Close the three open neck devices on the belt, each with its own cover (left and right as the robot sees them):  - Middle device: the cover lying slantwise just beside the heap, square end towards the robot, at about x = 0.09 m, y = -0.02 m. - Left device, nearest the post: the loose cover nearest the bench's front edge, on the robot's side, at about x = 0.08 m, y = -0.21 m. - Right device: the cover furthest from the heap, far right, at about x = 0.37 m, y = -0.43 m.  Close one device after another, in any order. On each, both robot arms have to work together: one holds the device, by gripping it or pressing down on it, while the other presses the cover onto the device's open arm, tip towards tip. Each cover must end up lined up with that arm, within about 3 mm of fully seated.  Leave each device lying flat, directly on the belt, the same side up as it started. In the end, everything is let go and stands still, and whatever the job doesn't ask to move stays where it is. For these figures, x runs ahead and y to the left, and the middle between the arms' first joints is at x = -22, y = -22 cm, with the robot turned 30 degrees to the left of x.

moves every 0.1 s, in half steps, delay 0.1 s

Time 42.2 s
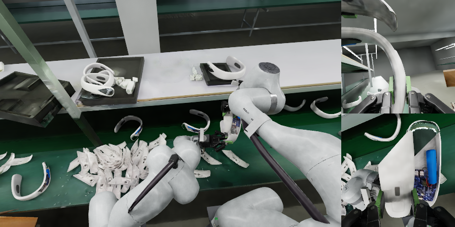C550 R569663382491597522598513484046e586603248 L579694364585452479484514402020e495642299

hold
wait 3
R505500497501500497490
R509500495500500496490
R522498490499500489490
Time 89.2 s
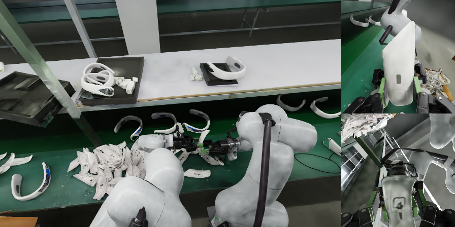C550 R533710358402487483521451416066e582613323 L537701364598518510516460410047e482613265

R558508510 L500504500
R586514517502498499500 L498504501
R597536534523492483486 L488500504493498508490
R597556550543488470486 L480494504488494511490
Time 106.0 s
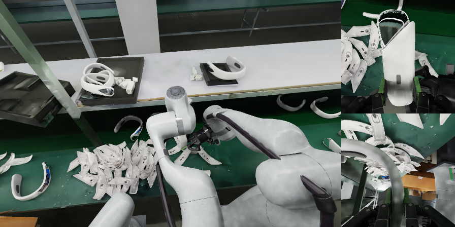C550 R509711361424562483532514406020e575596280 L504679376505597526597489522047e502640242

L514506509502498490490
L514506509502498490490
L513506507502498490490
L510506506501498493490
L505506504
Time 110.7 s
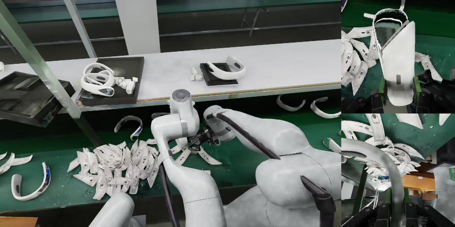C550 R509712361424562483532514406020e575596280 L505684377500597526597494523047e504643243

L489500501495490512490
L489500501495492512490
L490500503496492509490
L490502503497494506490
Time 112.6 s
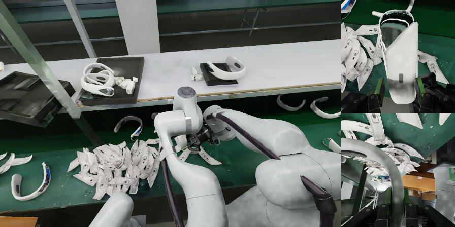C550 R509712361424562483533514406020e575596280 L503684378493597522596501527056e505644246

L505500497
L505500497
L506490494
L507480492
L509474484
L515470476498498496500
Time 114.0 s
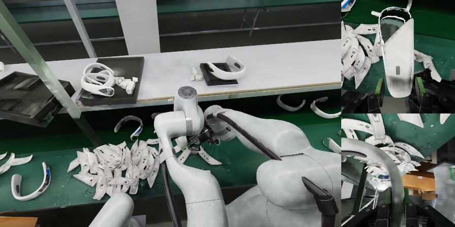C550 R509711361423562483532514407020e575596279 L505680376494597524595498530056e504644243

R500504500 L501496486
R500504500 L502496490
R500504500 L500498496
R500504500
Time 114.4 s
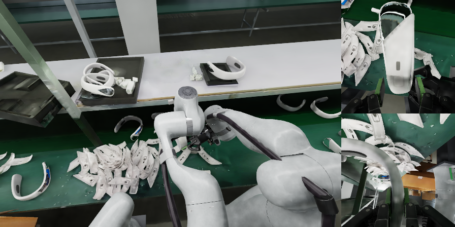C550 R509711361423562483532514407020e575596279 L505680374495597523595498530056e504644243

hold
hold
hold
hold
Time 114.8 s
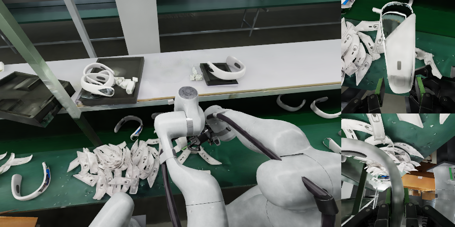C550 R509711361424562483533514406020e575596279 L505680374494597523595499530056e504644242

hold
L501500502499500498476
L499498503497500499476
L500504504497500499476
L499510507497500499491
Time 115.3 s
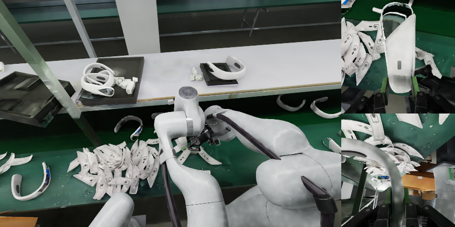C550 R509712361424562483532514406020e575596280 L505680373494597523595499530032e504644243

L500516509
L498520510
L499520512
L500516516501502497500
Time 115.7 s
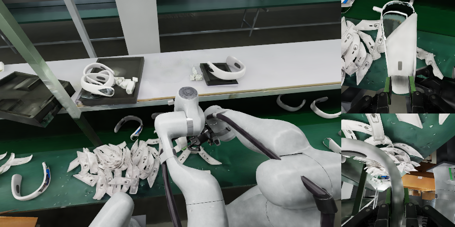C550 R509712361424562483532514406020e575596280 L505681373493597522595500531032e504644243

L498510522503504496500
L498506526503506496500
L498502530503508496500
L497500533502510495500
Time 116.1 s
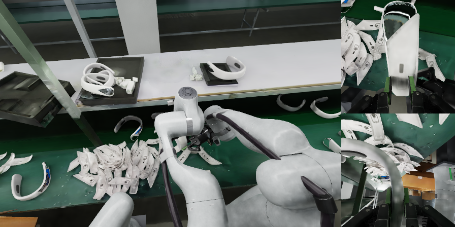C550 R509711361424562483532514406020e575596280 L504682374493597521595500531032e505644244

L499500537503512494500
L500500538503512494500
L505500538502512492500
L506500537502512490500
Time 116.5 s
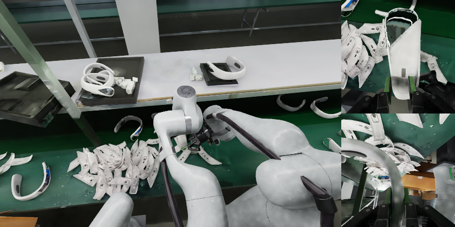C550 R508711361424562483532514406020e575596280 L502682377492597522595501530032e505644246

L507502539502510490500
L509502538501510488500
L511504537501510488500
L514504535500512487500
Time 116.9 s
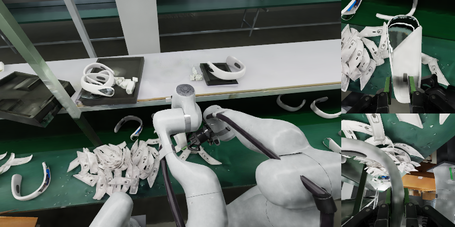C550 R509711361424562483532513406020e575596280 L501681379491597523596502529032e505644247

L515510533500510487500
L516516530500510487500
L517522527500510487500
L518526525501508488500
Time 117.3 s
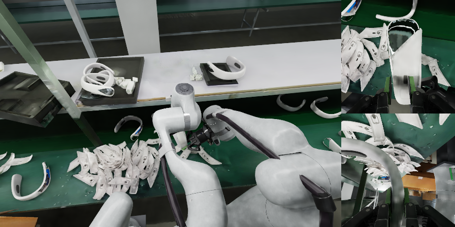C550 R509712361424563483532513406020e574596280 L500682380492597522596502528032e505644249

R499494498 L518524525501508488500
R499492498 L517522523502508487500
R499492498 L516520521502508487500
R499492498 L516520521502508487500
R498492496 L516520521502508487500
R498492496 L516522521501508488500
R498492496 L516522521501508488500
R498492496 L516522521501508488500
R498492496 L518522520501508488500
R498492496 L518522520501508488500
R498492496 L516522521501508488500
R498492496 L517518518501508488500
R498492496 L517514518501508488500
R498492496 L517502516501508488500
R498492496 L518490513501508488500
R500494496 L518474508501508488500
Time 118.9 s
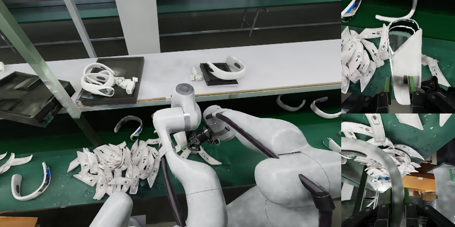C550 R509712362424563483532514406020e575596280 L500682381492597523596502528032e505644249

R499496494 L518460504501508488500
R504504495 L519450497499508489500
R513514502500502496490 L516442492496508488500
R547534529512496480490 L510446485496508488500
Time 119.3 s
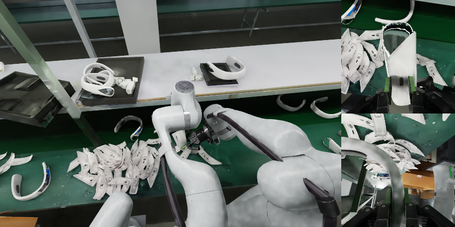C550 R507708361423561482534517408020e575596279 L501676380493597525596500528032e505643249

R579548551523490467490 L502452483498506488500
R608560576534486453490 L500464482498506488500
R622562594540484447490 L496474480497508486500
R621566603541482444490 L495484478497508486500
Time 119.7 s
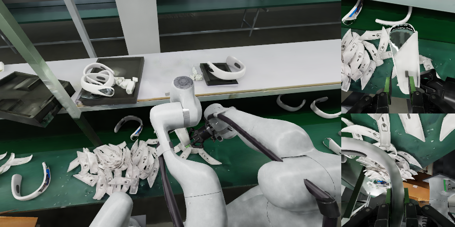C550 R516712366431571486542524412020e575596278 L501669379494596526596498528032e504642248

R618568607541480444490 L490490476497508486500
R613574610540480443490 L487492475499508485500
R609580616540480443490 L487494475500508487500
R603584617536480445490 L488496477500508487500
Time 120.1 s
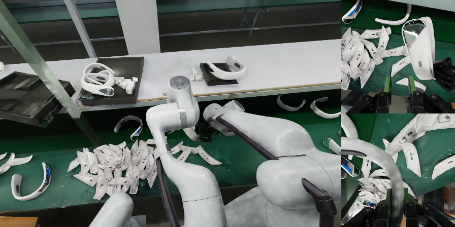C550 R531716379449586499556532424020e575596280 L500667376497596527596495528032e503641245

R597584618534482445490 L488498482500510487500
R592582618532482449490 L487498484501510488500
R585580618532482449490 L488500486501510488500
R580578616529482453490 L489500488501508488500
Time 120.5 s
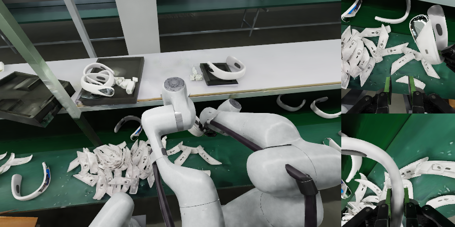C550 R543723393469594513570532436020e571597287 L498665373500596528596492527032e502640242

R574576614528484455490 L489500488502508487500
R568574611527484456490 L489500488502508487500e477474474
R564574611528484458490 L490502490503508489500
R557572608526486459490 L489502492503508489500
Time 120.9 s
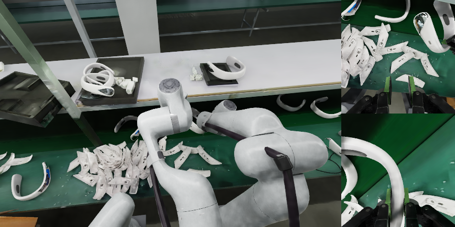C550 R553730406485595526580527447020e566599297 L496664371503596529596489527032e501639239

R554572605525486462490 L490504494503508489500
R550572603522486465490 L488504495503508489500
R547570602522486465490 L489504497504508491500
R545570601522486468490 L489504497504508491500
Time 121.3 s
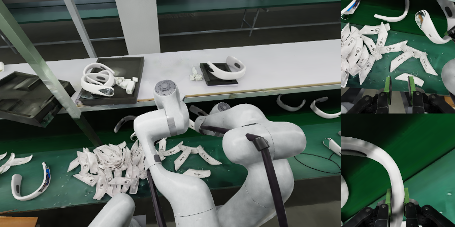C550 R559736418497593537587521455020e561604308 L495663369505595529595487527032e500639237

R541572598522486468490 L489504497504508491500
R537574596522486468490 L489504497504508491500
R536576594520486469490 L489504497504508491500
R532582590521486471490 L489504497506508490500
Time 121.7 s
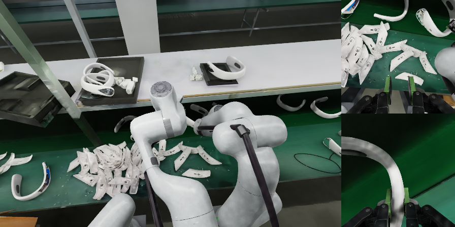C550 R565742430506588546592513462020e556611321 L494663367507595530595485526032e499639235

R525586586519486472490 L489504497506508490500
R516588568516488478490 L491506500507508492500
R509586552511490483490 L494508501505506493500
R505572536507492487490 L496508505505506493500
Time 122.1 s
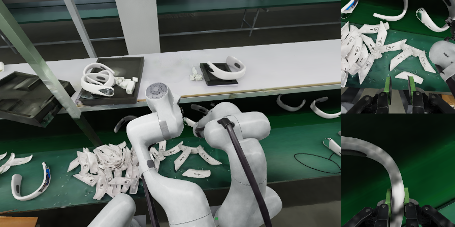C550 R568749438512585552594508466020e552619329 L492662366509595531595483526032e498638233

R502558526507494492490 L497508506503506494500
R500548521506494494490 L498508508504506495500
R498546517506496494490 L498508508504506495500
R499550514504496495490 L499508507504506495500
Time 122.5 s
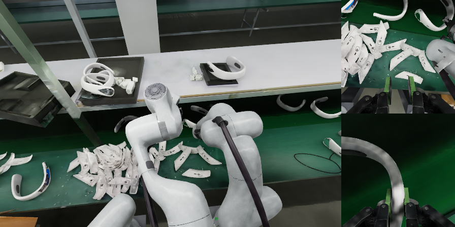C550 R568754440514584553594505467020e551624334 L492662365509595531595482526032e498638233

R498556513504496495490 L499508507504506495500
R498558513505496497490 L501508506503506494500
R498560513505496497490 L503506505503504494500
R498558513505496497490 L505504504
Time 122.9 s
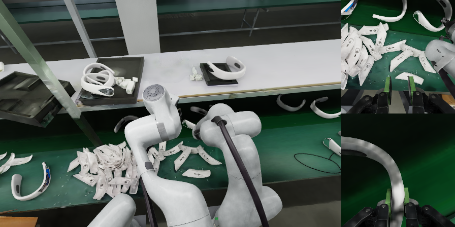C550 R568757440514584552594505467020e550625335 L491663366510594532595481524032e497638232

R498556513505496497490 L504502503
R498552513505496497490 L505500502
R495548512505496497490 L503498501
R495544512505496497490
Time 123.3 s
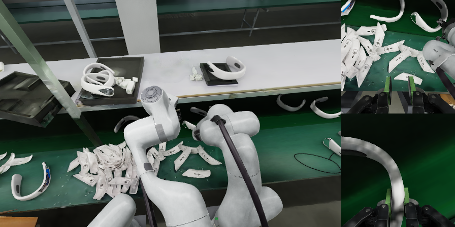C550 R569760441514584553594505468020e551627337 L492663366512594533595479523032e497638232

R495542512505496497490
R497540511505498497490
R496538509505498497490
R496538509505498497490
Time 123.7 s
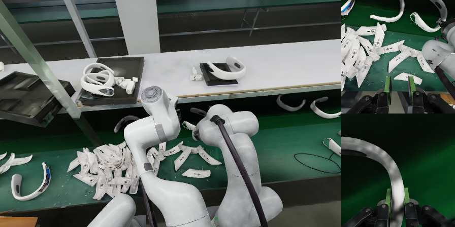C550 R569761441514584553595504468020e550629338 L492663366512594533595479523032e497638232

R496536509506498499490
R496536509506498499490
R497536506
R499532503
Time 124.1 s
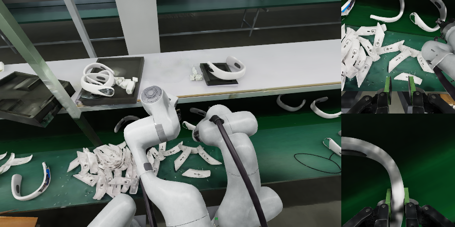C550 R568762442514583554595504469020e550630339 L492663366512594533595479523032e497638232

R503520501
R503508501
R500496500
R501494497
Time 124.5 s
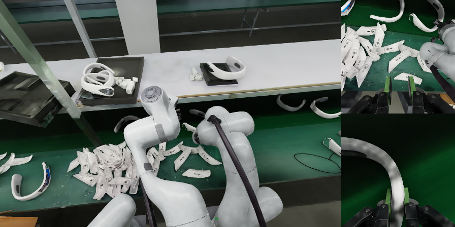C550 R568766442514582555595505469020e550633341 L492663366512594533595479523032e497638232

R500494496
R500496496
R497496495
R497496495
R497496495
R500496496
R500496496
R500496496
R500496496
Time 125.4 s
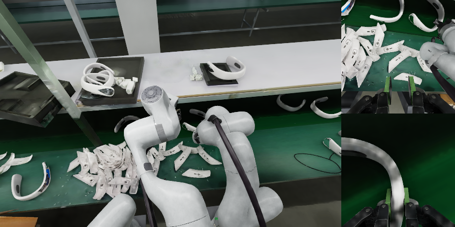C550 R568766443514582556595505469020e550633341 L492663366512594533595479523032e497638232

R502498495
R501498493
R501500493
R502500495
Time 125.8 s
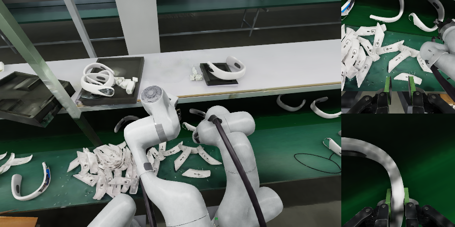C550 R568766443514582555595505469020e550633341 L492663366513594533595479523032e497638232

R502500495
hold
hold
hold
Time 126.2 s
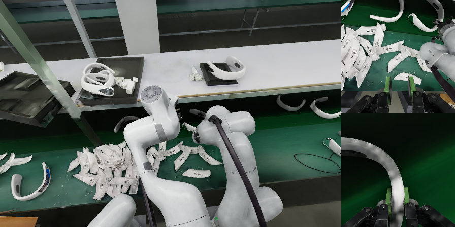C550 R568766442514582555595505468020e550633341 L492663367513594533595479523032e497638232

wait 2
R499504503
R499508503
R499508503499498498528
R501508502499498498528
R501508502499498498528
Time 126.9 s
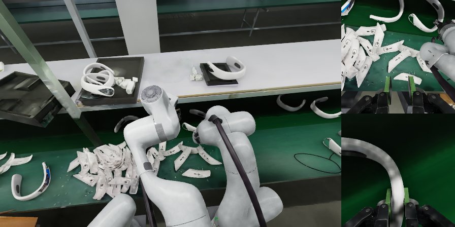C550 R568766442514583555595505469029e550632341 L492663367513594533595479523032e497638232

R501508502499498498519
R501508502499498498507
R501510502
R501510502
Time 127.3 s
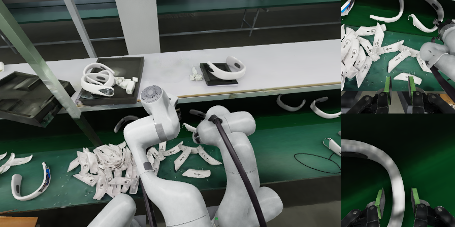C550 R568766442514583555595505469048e550632340 L492663367513594533595479523032e497638232

R501510502
R501510502
R501508502
R501508502
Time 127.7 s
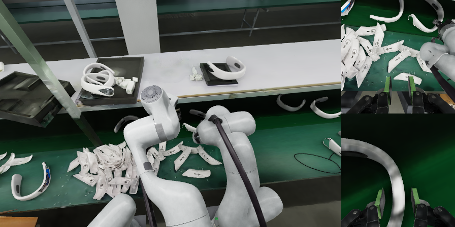C550 R568766442514583554595504469048e550632341 L492663367513594533595479523032e497638232

R501508502
R500496500
R499484498
R496468488
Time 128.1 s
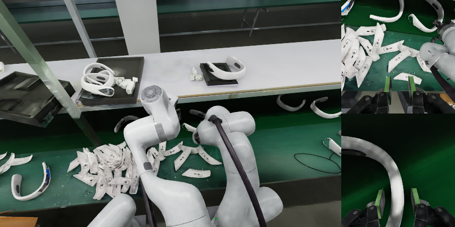C550 R568767441514583554595504469048e550632340 L492663367513594533595479523032e497638232

R493452479
R489428463
R486412444
R483408430496506505520 L499510489491518496532
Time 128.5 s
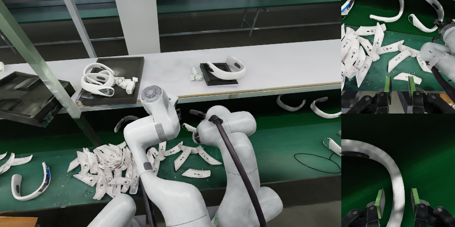C550 R568762441514582555595504470048e550629338 L492663366513594533595479523032e497637232

R481414422492512511520 L498522479484536491532
R482430424489518517519 L498534467475560484532
R484442427488522520507 L495540462469576476520
R485454433485526524500 L496546454468584469508
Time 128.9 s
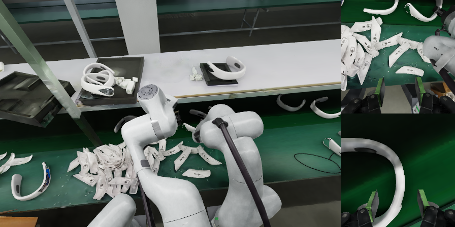C550 R565753434512584552595506468068e550621330 L492666363519595523597479509060e495633234

R485462438486530525500 L499548451465588464500
R482466441485532526500 L505550450469590462500e383368569
R481470442486532528500 L511554449470590461500e379378578
R478470442484532529500 L523558449476590459500
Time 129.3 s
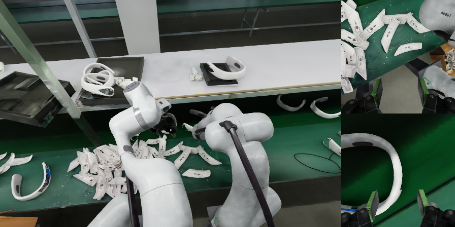C550 R564749428509589544590512458068e553614324 L490674357536593496590465475064e484618242

R476472442483534532500 L531560447477590458500
R473472442484534534500 L535562450482588458500
R474472443482534534500 L537564451485584458500
R475472445482534534500 L539562454490578460500
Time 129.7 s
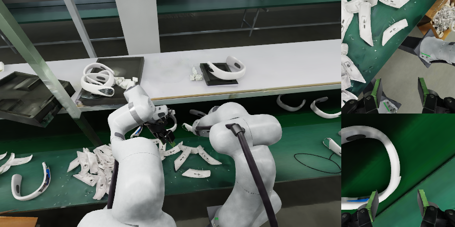C550 R562747421502594534581518444068e556610319 L493684349545583467562444445064e469606255

R479472448482534534500 L539564459495572460500
R475474450484534534500 L541566467500566462500e394466590
R474474451484534534500 L543570470503562462500e394472590
R472476452484534534500 L548574472508558464500
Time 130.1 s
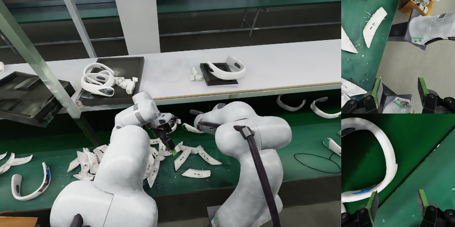C550 R561746416495596526571522433068e559607315 L496692343544576452535436432064e458601265

R471476450482536534500 L557578470510554463500
R471476450480538535500 L563586469516550466500
R471476450480538535500 L566592467520548469500
R468474449479540538500 L575604467527546474500e425504572
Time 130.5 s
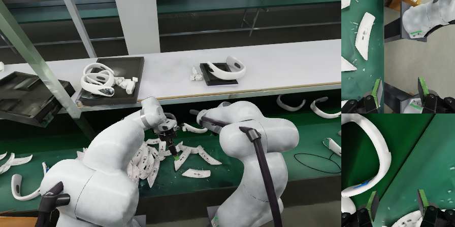C550 R559745411485597518558523422068e562606313 L503702341542573446508437423064e447599275

R467474450479542541500 L583610465532542479500
R466474448477544542500 L596616467540538486500
R466474448475544543500 L603622468545534492500
R466474453477542542500 L603618472547526500500
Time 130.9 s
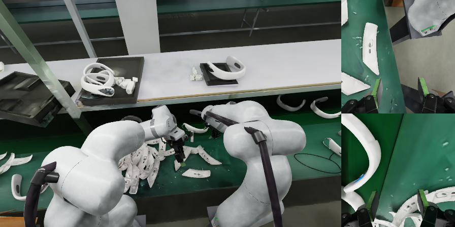C550 R556743403469595509537521410068e564604310 L515719340537581455488455411064e439600284

R467474454479540538500 L601612473548520506500
R470476461482538534500 L592598476542512511500
R470476464485534531500 L582590479539508513500
R471478468486532528500 L572580482535504515500
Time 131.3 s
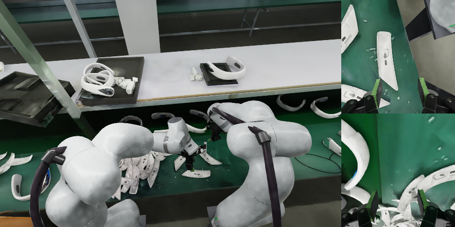C550 R554742398456590505521515403068e567604310 L528733340529592474484478404064e440602292

R473478471488528524500 L567574485532502517500
R475478475490526524500 L562566485530500518500
R477476478490526524500 L562560485527498517500
R478476480491524521500 L560550486524498515500
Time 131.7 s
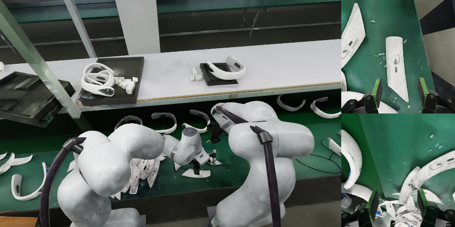C550 R552742395450586504512511401068e568603309 L535741341519598489486492401064e445605297

R480476484492524518500 L556544486521498514500
R482478487494520514500 L544536485515500510500
R481478490496518514500 L537528485510502506500
R482478492498514513500 L527520483505504502500
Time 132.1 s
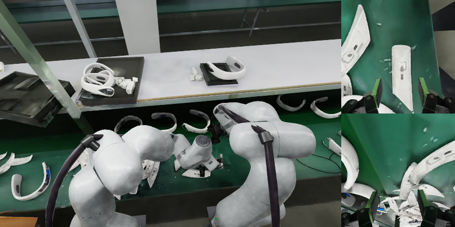C550 R552742393446584503506508400068e568603309 L541746342511599501490502401064e453608298

R483478493498514510500 L517516482
R486478494500512509500 L514514479
R484480495500512509500 L513512477
R487482493499510507500 L515512476
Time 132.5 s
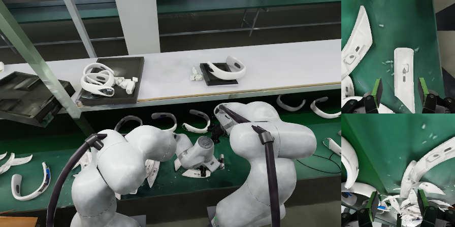C550 R551741393444583504503507400068e568603308 L541747343510599503490504401064e455609299

R491486496500506504500 L515512474
R495492498 L515510476
L511508483
L502504492
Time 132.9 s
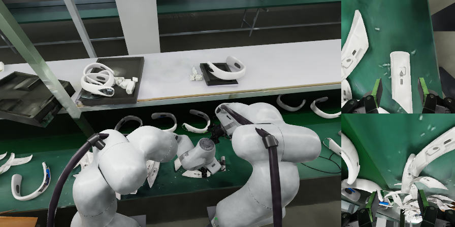C550 R550738392442581506499508400068e569602306 L544748339510599502488503401064e455609299

R498506501
R499506503 L495500503
R499506503 L496500500
R501506502 L496498500
